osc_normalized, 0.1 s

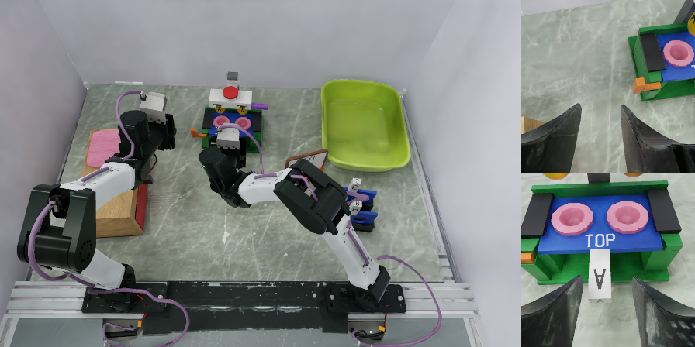R 434 54 79, 98 -9 -18, -9 -100 1, 49. L 438 234 149, 92 -18 -35, -19 -98 0, 41. Camera -178 0 946, 51 -3 -86, -1 -100 4

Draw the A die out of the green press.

[0.030, -0.005, -0.010, 0.001, -0.004, -0.005, -0.10, 0.000, 0.000, 0.000, 0.000, 0.000, 0.000, 0.10]
